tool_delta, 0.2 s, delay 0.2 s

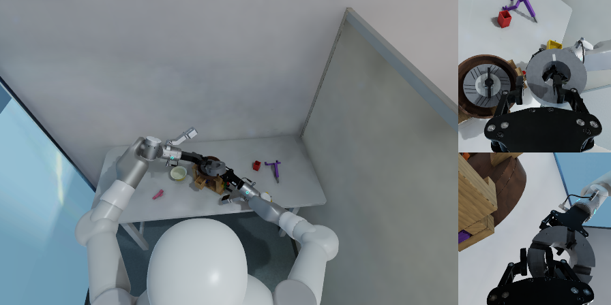R -36 918 644, -79 -41 46, -30 -40 -87, 25. L -91 864 649, 82 54 19, 45 -40 -80, 37. Camera 1142, 1 78 63, 100 -1 0

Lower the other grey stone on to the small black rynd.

R497502503496500495475 L500500499500500500501
